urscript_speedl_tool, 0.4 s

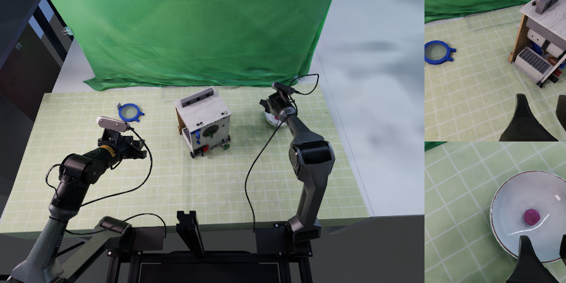R 276 834 618, 24 87 44, 88 -1 -47, 32. L -229 646 364, 26 68 69, 95 -4 -32, 32. Camera 934, 0 87 49, 100 0 0

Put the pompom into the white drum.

speedl(in_tool([-0.019, 0.011, 0.036, -0.01, -0.02, 0.02]), a=5) # right
rq_move(170) # right
speedl(in_tool([0.000, 0.000, 0.000, 0.00, 0.00, 0.00]), a=5) # left
rq_move(171) # left
